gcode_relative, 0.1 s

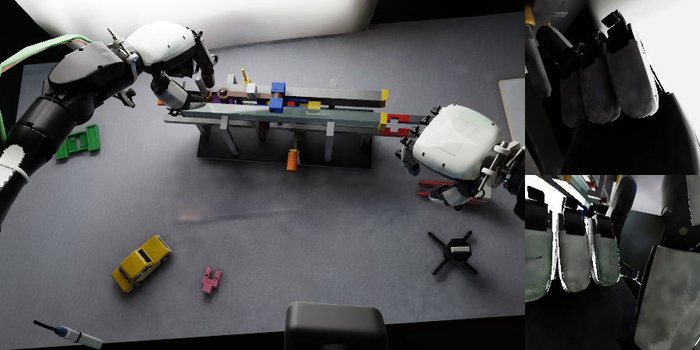R 344 -139 167, -45 54 -72, -73 -68 -6, 29, tips 48 101 69, 50 47 74, 23 76 8, 36 74 -7, 49 74 -22. L 482 220 175, -26 -75 -60, 95 -33 -1, 21, tips 27 -102 63, 26 -56 65, 13 -81 2, 28 -79 -10, 44 -78 -23. Camera 142 22 852, 28 12 -95, 7 -99 -11

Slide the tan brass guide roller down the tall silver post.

T1 G91 G1 X0.0 Y0.0 Z0.0 A0.0 B0.0 C0.0 S35.1
T2 G91 G1 X-0.3 Y-0.4 Z3.4 A0.0 B0.0 C0.0 S24.9
